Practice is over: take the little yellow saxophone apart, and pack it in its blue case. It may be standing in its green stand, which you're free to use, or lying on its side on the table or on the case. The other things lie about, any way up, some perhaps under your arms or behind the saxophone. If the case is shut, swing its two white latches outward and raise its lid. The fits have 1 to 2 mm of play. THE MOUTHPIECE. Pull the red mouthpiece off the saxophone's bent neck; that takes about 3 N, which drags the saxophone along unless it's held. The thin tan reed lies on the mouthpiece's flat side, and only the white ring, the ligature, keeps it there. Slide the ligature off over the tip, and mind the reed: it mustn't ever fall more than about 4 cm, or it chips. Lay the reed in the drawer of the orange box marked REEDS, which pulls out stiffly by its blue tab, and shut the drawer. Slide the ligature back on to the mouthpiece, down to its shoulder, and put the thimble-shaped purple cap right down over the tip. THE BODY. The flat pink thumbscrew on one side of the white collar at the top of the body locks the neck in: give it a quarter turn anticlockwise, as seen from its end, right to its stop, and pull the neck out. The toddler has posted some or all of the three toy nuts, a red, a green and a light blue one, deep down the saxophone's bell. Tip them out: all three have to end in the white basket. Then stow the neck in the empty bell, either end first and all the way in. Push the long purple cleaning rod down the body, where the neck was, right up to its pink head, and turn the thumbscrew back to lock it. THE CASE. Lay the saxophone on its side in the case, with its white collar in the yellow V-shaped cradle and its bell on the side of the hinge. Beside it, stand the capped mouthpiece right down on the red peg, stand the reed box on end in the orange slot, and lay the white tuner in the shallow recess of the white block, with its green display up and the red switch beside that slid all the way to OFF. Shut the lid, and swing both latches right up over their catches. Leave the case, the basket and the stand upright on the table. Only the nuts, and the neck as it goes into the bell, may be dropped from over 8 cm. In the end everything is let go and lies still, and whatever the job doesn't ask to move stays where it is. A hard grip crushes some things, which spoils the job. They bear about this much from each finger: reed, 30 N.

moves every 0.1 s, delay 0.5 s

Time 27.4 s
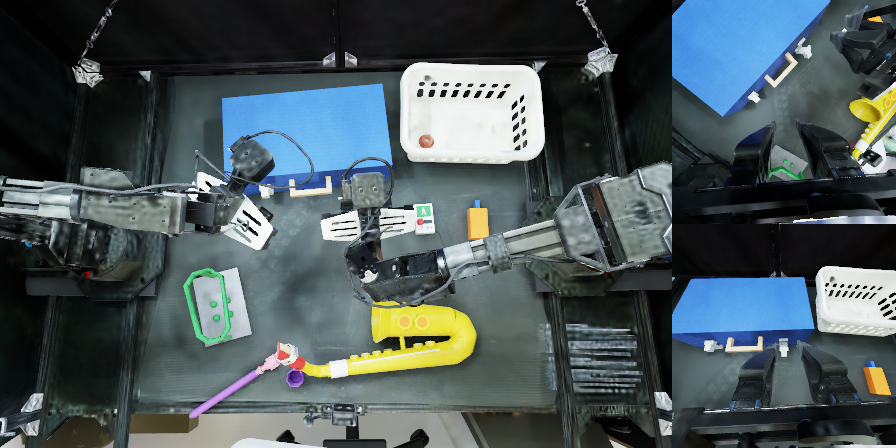C578 R511680308496556583600498507028 L466677293532591526579489439029

R497496498 L488525517501479507500
R498498498 L491517512501486505500
R499499498 L493513511501487504500
L494512510501486504500
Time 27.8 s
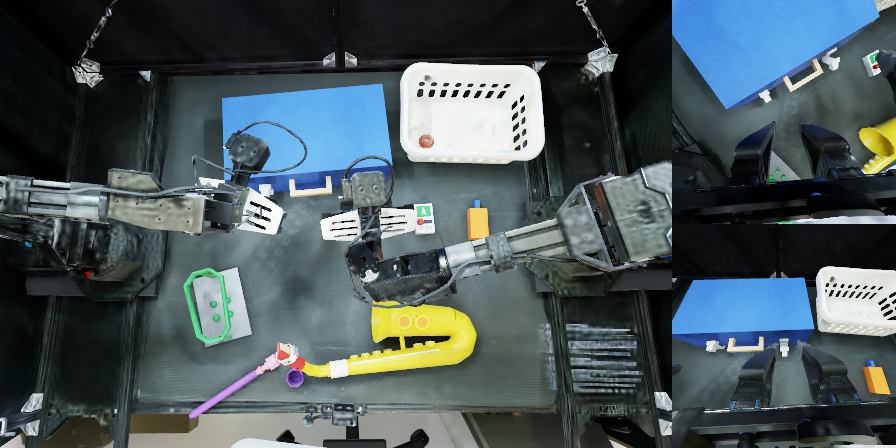C578 R511679308495556583600498507028 L465683297523592532591491460029

L494511511501486504500
L495508509501491503500
L495507508501493503500
L495507508501492502500
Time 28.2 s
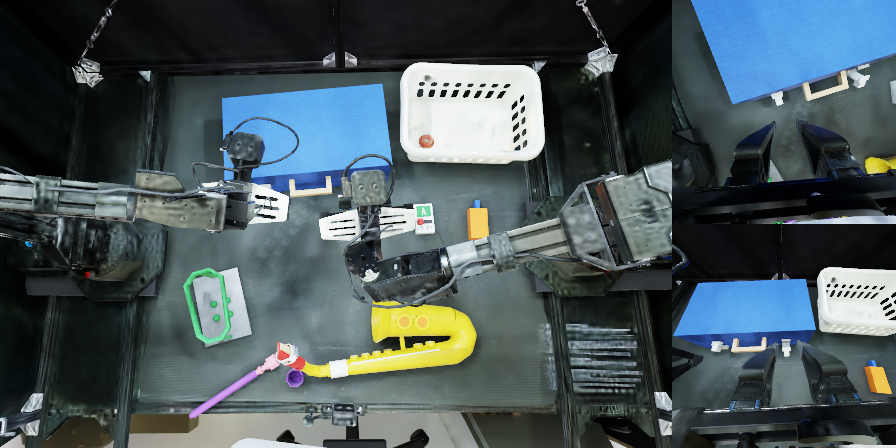C578 R510678308494556582600500507028 L462691301510592537599496484029

L495508508501491503500
L495509508501490503500
L495508507501492503500
L495505506501495502500
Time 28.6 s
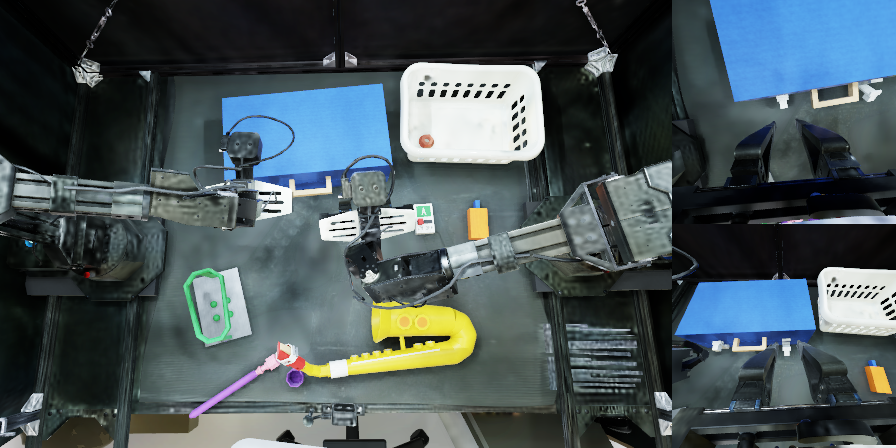C578 R510677307494556582600500508028 L462693303503593538600498497029

L496503505501498502500
L496502504
L496502504
L495502504
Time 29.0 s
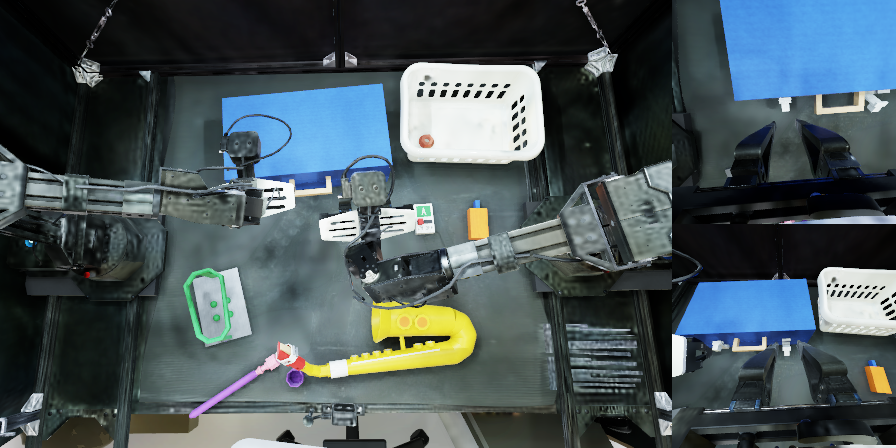C578 R510677307494556582600500508028 L462696304498592538600499506029

L496502504
L496502503
L497502502
L498501502
L498500501
hold
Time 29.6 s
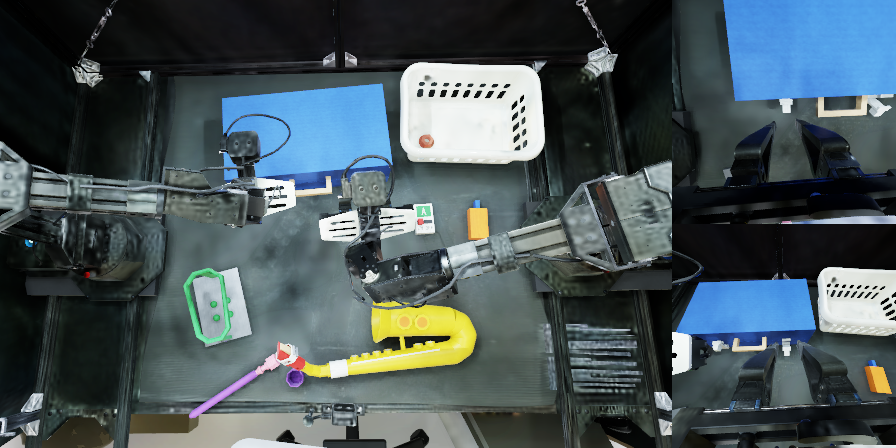C578 R510677307494556582600500508028 L461696305497592538600500508029

hold
hold
hold
hold
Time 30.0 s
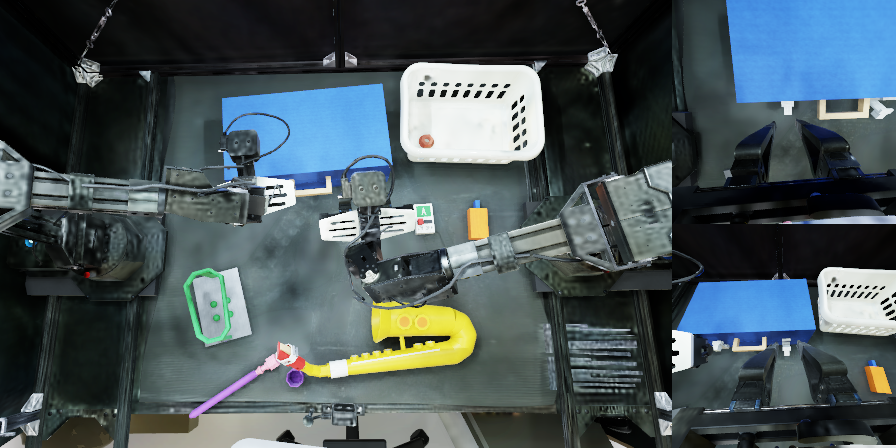C578 R510677307494556582600500508028 L461696306496592539600501509029

L501508502
L504513504501501499500
L505516506
L503513505500501499500
L502511505
L500510505
L500510504
L499510503
